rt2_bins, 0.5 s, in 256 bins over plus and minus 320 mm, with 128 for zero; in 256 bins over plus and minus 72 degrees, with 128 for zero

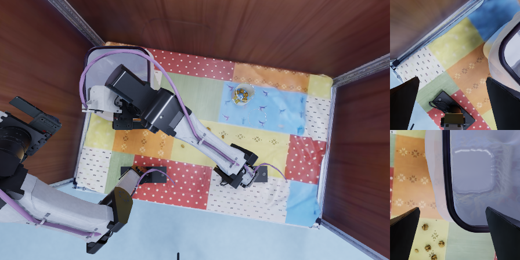R 261 186 295, 11 67 -73, 99 -4 11, 87. L 183 403 386, 48 45 -76, 69 -73 0, 87. Camera 151 -5 869, 6 0 -100, -1 -100 0

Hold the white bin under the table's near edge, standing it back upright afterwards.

0 129 146 111 128 128 129 66 128 128 128 128 128 128 0
